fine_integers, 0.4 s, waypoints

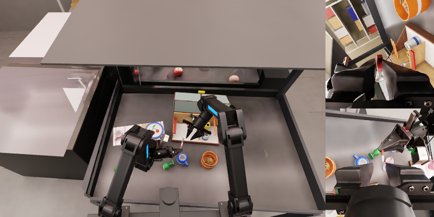R 365 -107 289, -36 49 -79, 25 87 42, 26. L 321 -54 228, 23 -94 -25, 37 32 -87, 8. Camera -84 30 1219, 57 0 -82, -3 -100 -2
36546,-10692,28876,-2169,-26197,-6717,2571,32071,-5378,22779,2295,21906,-16027,777

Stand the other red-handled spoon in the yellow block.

36550,-10732,28899,-2230,-26159,-6697,2690,31726,-6461,23707,3388,21115,-16233,0
